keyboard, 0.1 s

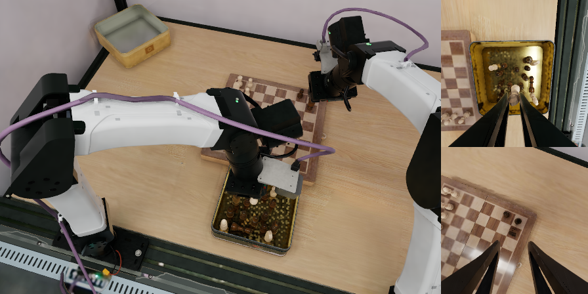R 250 625 542, -6 90 44, 99 1 12, 41. L 73 614 272, 24 97 -8, -27 -1 -96, 14. Camera 725, 0 85 52, 100 0 0

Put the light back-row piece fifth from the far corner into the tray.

R> f5 w2 l1 L> d1 f7 s1 e1 x14
